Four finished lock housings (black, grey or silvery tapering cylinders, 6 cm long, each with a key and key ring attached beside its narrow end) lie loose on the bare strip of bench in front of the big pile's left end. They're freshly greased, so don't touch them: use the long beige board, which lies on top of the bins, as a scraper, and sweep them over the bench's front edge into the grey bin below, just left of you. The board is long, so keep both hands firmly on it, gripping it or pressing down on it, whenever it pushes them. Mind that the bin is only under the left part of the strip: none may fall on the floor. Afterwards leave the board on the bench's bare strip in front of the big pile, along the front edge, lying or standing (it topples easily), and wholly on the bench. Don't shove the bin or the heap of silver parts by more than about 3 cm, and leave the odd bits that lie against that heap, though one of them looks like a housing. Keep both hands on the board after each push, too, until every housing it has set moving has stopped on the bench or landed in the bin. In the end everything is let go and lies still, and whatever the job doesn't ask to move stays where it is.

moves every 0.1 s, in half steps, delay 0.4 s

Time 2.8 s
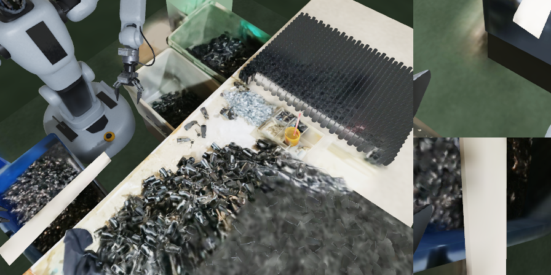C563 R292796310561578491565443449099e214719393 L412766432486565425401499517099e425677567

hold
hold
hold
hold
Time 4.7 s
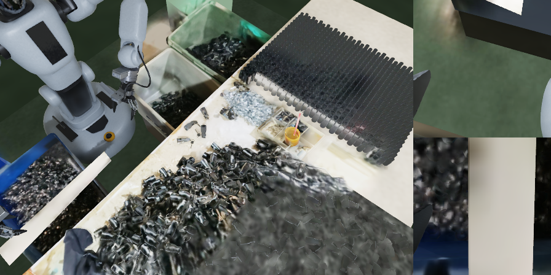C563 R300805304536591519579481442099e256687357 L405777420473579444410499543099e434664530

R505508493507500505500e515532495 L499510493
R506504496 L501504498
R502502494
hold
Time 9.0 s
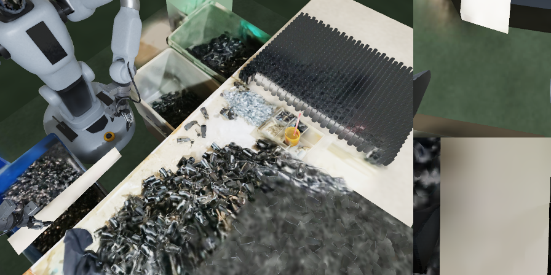C563 R317821317531592524578490438078e263696354 L400786411477587457416504554099e433662506

R500500500500500500490 L500500500500500500500
R485504474494508504490 L494504500
L490504498
R500500504
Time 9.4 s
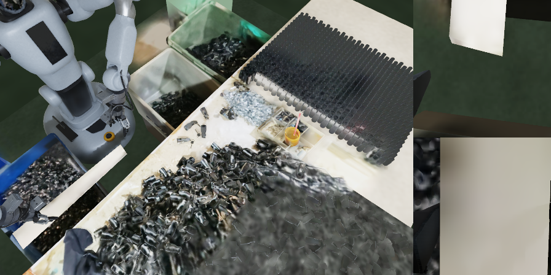C563 R323821324531591526578490439078e261694355 L398789407481590461418507557099e431663496

hold
hold
hold
hold
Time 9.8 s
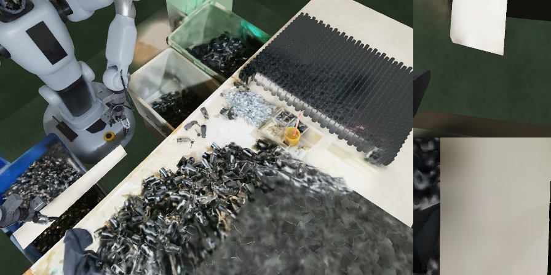C563 R321821321531593522576490436078e261694355 L398789407481590462418507557099e431663497

hold
hold
R500490500
R501478503
R506470500
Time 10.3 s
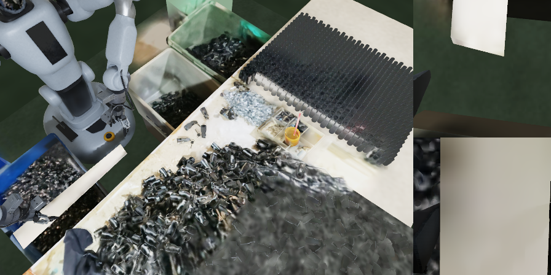C563 R321821321531593522576490436078e261694355 L398790407481590462418507557099e431663497

R509468499
R507480499
R507490499
R504496500
R504496500
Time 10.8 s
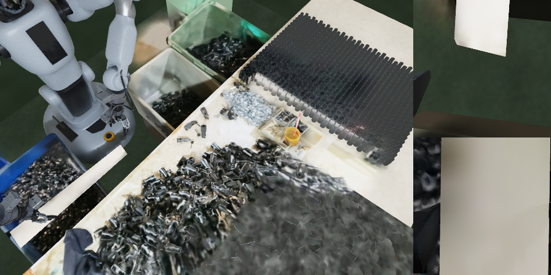C563 R321818322530593522576491436078e259693355 L398790407481590462418507557099e431663496

R503496497
R503496497
R503496497
R503496497
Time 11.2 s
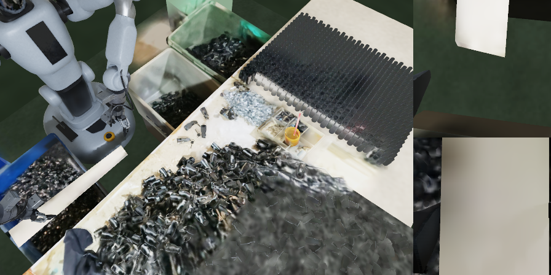C563 R321816321531593522576490436078e258692356 L398790407481590462418507557099e431663495

R503496497
R503496497
R503498497
R503498497
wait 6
L482508475497502501500
L465516453497502503500
L457520441496504505500
L476512458
L478512458496502500500
L470516448495502502500e503544467
L458520444496502505500e503554462
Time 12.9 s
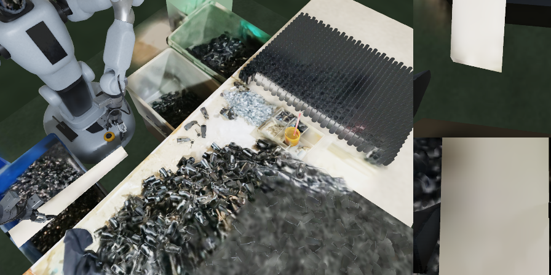C563 R321816321531593522576490436078e258692356 L393792401479590461419507558099e431666491

L478514460
L476514460496502500500
L471518449495502502500
L459520442497504503500e494554463
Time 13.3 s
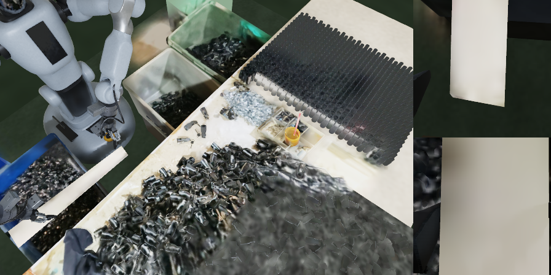C563 R321816321531593522576490436078e258692356 L386795391477588459420507560099e430672483

L478512458e501548481
L476512460497502503500
L469518450495502502500
L463520443494504504500
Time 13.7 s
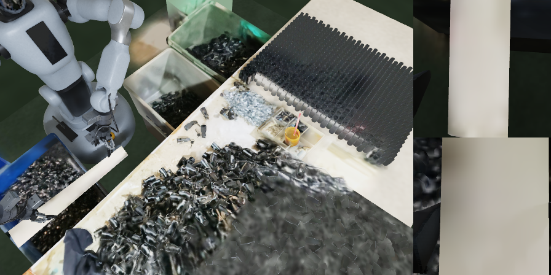C563 R321816321531593522576490436078e258692356 L379799382475587457421507561099e428679475

L476514458e493544480
L487510464e498544488
L483510469497500501500
L482510471
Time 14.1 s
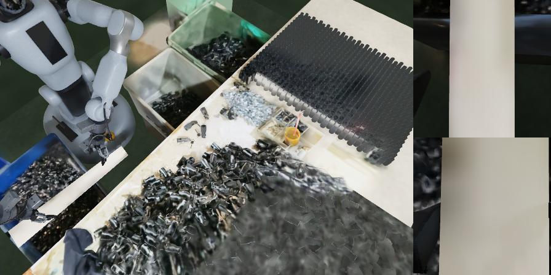C563 R321816321531593522576490436078e258692356 L372802373472585456422507563099e427688469

L488508476497502501500
L491504479e498526495
L496504483e500526500
L492504488
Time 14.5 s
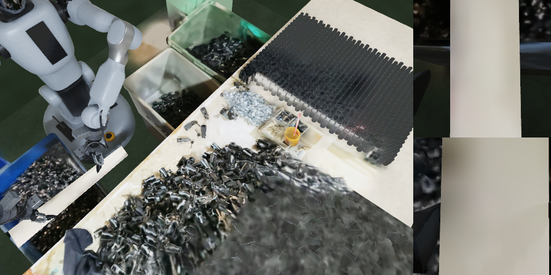C563 R321816321531593522576490436078e258692356 L367805366471584454423508563099e425695465

L496504488499500502500
L494504489
L496506488
L496504490
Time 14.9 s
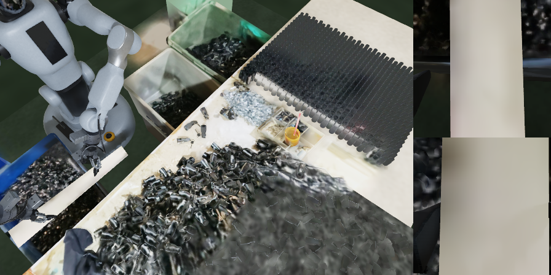C563 R321816321531593522576490436078e258692356 L365806362470583454423508564099e423699463

L500500496
hold
hold
hold
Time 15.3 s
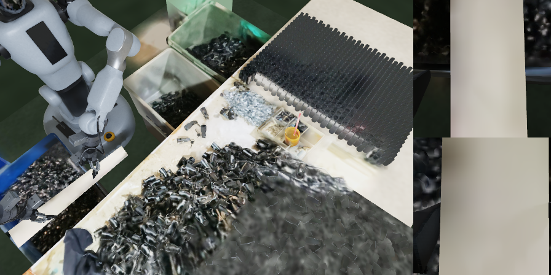C563 R321816321531593522576490436078e258692356 L363807360469583454423507564099e422701462

L498518488498502499500
L493532480
L494532489
L496524490
L497520486
L494522489
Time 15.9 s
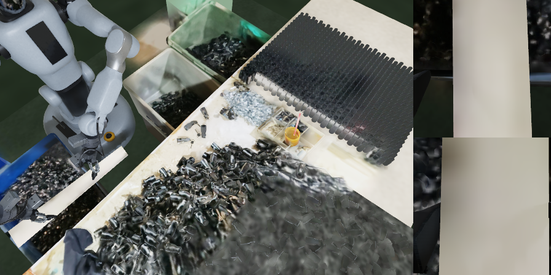C563 R321816321531593522576490436078e258692356 L363808358469582453424508565099e421703461

L497512492
L496510494
L498512495
L495516496
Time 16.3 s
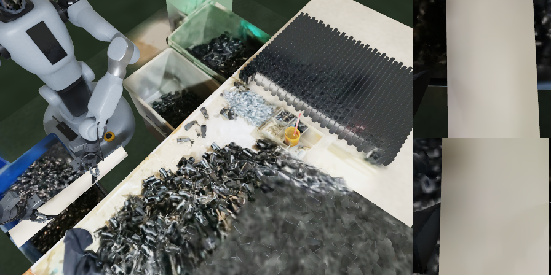C563 R321816321531593522576490436078e258692356 L361814356469583453424508565099e419712461

L496514494
L497514492
L498512495
L499506497500498500460
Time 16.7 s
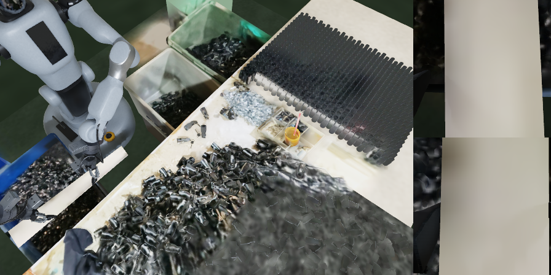C563 R321816321531593522576490436078e258692356 L361816355469583453424508565099e419718461

L500502500498500499460
L500500500498500499460
L500500500500500500460
L500502500500500500460
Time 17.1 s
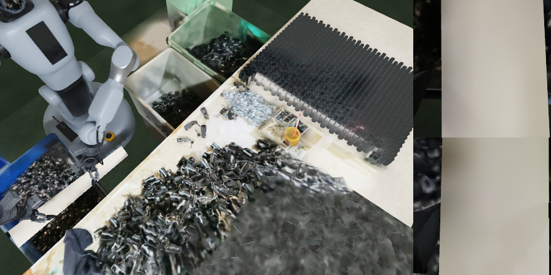C563 R321816321531593522576490436078e258692356 L360818354469583453424508565094e418724462

L500502500500500500460
hold
hold
hold
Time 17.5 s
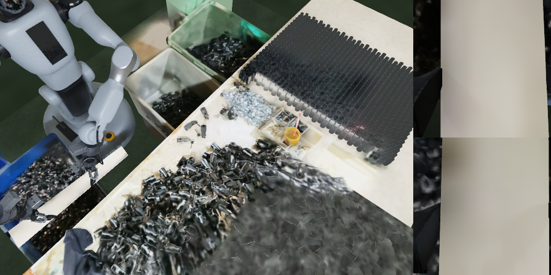C563 R321816321531593522576490436078e258692356 L360818354469582453424508564078e418724462

hold
R503468503502502496490 L506462502502502494490
R508436508504504491490 L511424505502502490490
R525418508501506487490 L531402504502504486490
R537420515499508491490 L544410508504506486490e515380491
R550416521498510490490 L561408510504508484490e512364496
R561410521496510490490 L574404509502510484490
R565408525497510492490 L576408515502510486490
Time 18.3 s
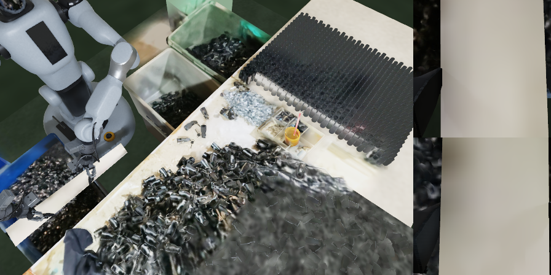C563 R322808323534591523575489435078e253690358 L361809354472584455425510565078e419717462

R568406529495510491490 L580410516502510486490
R568406529495510491490 L578412515502510486490e501398529
R568408530495510491490 L578414515501510487490e497400529
R567412541495516491490 L585418520499514487490
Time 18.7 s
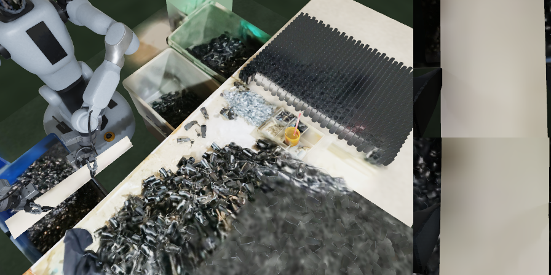C563 R332792327540590519569484430078e244688362 L373790356477588458430515570078e422695463

R567414552493520491490 L590420524497520486490
R556434558492522492490 L576444525499520487490
R543450557492522492490 L564462524499520487490
R535460560493520495490 L556472526500520489490
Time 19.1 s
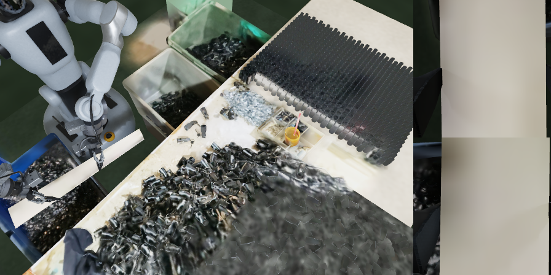C563 R345775334545588513562480424078e240687364 L388771359481590460438520576078e423676469

R527470539495512496490 L536482517500512494490
R524476540493514495490 L534488516499512491490e513504521
R526480556493522497490 L541490521498520488490e518508525
R527478561493522497490 L540488523499520493490
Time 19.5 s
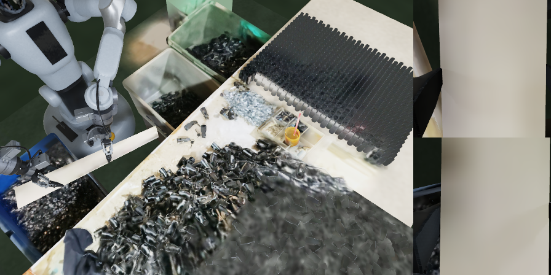C563 R356763347549587500545474415078e236688367 L403759364483591462454527585078e425667476

R519484562491524501490 L534494523499522493490
R516490565490526502490e558356518 L529496523497524492490
R516492556491522501490 L525496519497520492490
R518494560492520499490 L524496521497520492490
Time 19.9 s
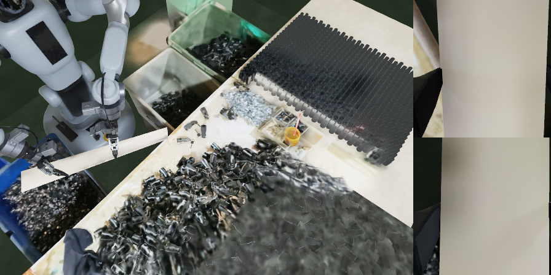C563 R361760355551586492535471411078e237683367 L411757367485592463465530589079e427666480

R525494565492522499490e585430499 L528496522496524494490e518512529
R526494563492520499490e602414510 L529498523496522494490e518516529
R525496558491520501490 L526500520494522498490
R528496564491522501490 L526498522496524498490
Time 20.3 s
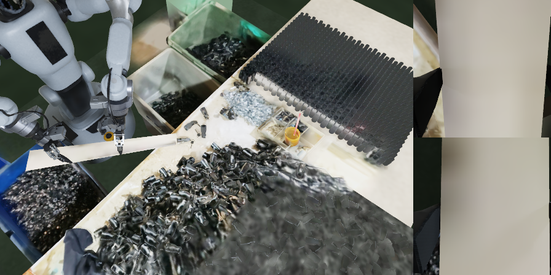C563 R366759368547585479517467407078e249659369 L417756370484591463482534592079e428666485

R529496560492520499490e633432534 L526498522496524498490
R532500559490520498490e639444541 L525500519496524500490
R532502563489522500490 L524504521496524500490
R528502553492516499490 L520506519496518498490
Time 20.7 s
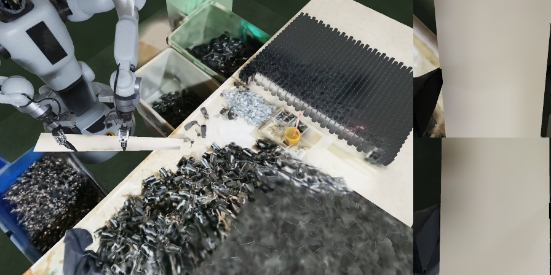C563 R372759381542584467500464407078e269645371 L422755374481591462499538592078e431668490

R525512539494512500490 L518514514496514498490
R522520531496512500490 L513520510496512498490
R519522527498508499490e563544483 L512522512498510499490
R512520514e534556460 L508520506
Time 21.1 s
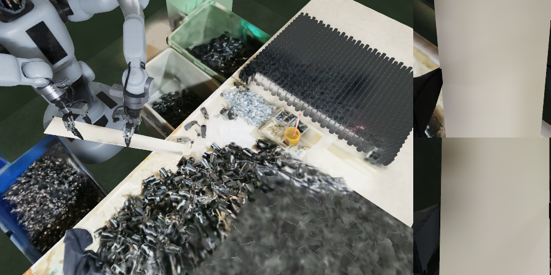C563 R378760394536582456483459410078e297636378 L426756378474589463516541590078e434671493

R506522507 L503524503e508524501
R504520502 L500522500e508524501
R503516499e509532478 L500514500
R503514499e506536474 L503512499
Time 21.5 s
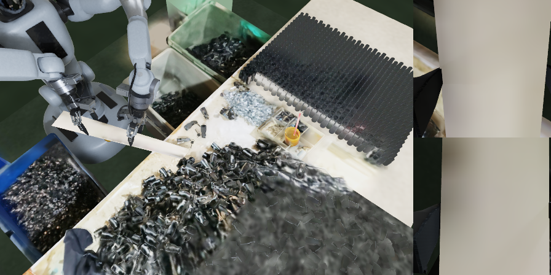C563 R381764399532581451477457413078e312639379 L428759379472589464523543587078e435673494

R502514501 L500512500
R501514498 L500512500
R501510498 L501510498
R501506498 L500504500
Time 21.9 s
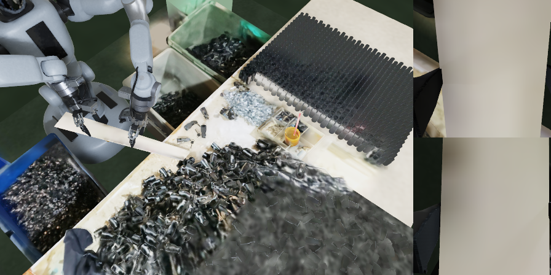C563 R382768400532581451477457413078e315645375 L429764380472589464524543587078e436677494

Re501512492
Re500510494 Le503508503
Le503508503
hold
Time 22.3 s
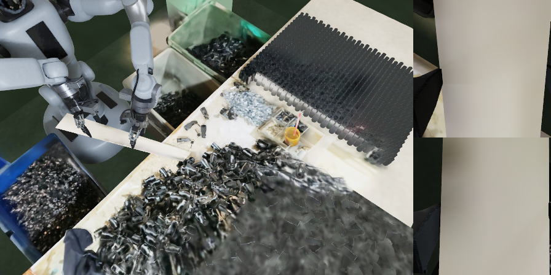C563 R382770400532581452477457413078e316649373 L429766380472589464523543587078e436678494

hold
hold
R519494512496500500490 L517494511495500502490
R537492526490500502490 L535492525492500503490
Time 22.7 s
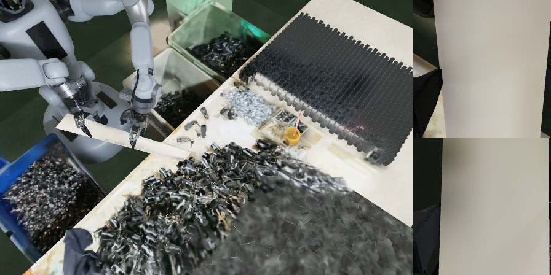C563 R382770400533581452477457413078e317650373 L429766380472589464523543587078e437679495

R548496535 L544496534
R547498533e547528511 L543500531
R543500531e539536501 L542500528
R544500534 L543500531
R545500532 L543500531e508518527
